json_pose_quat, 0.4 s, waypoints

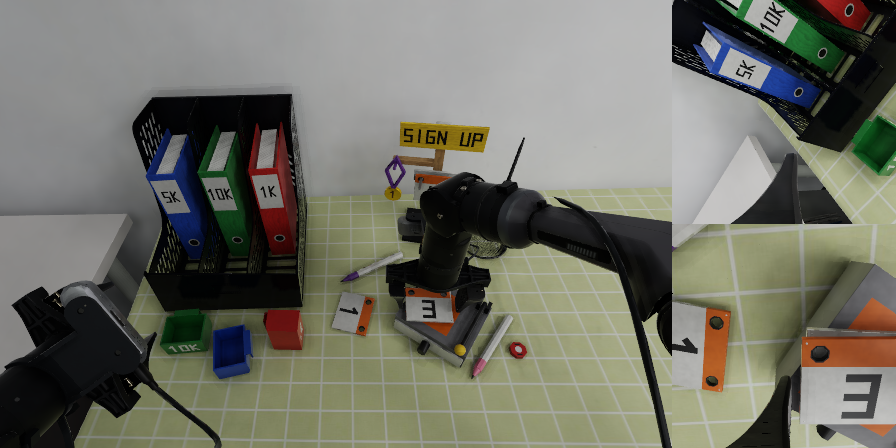R 333 -99 59, 0 0 -100, -8 -100 0, 83. L 232 285 210, 84 -2 -54, -47 -52 -71, 69. Camera 23 24 591, 67 4 -74, 0 -100 -5
{"right": {"position": [0.333, -0.099, 0.059], "rotation": [0.000, 0.999, -0.039, -0.001], "gripper": 0.083}, "left": {"position": [0.232, 0.285, 0.210], "rotation": [0.228, -0.763, 0.435, -0.420], "gripper": 0.069}}

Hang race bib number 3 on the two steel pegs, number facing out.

{"right": {"position": [0.332, -0.099, 0.055], "rotation": [0.000, 0.999, -0.040, -0.003], "gripper": 0.082}, "left": {"rotation": [0.229, -0.763, 0.435, -0.420]}}
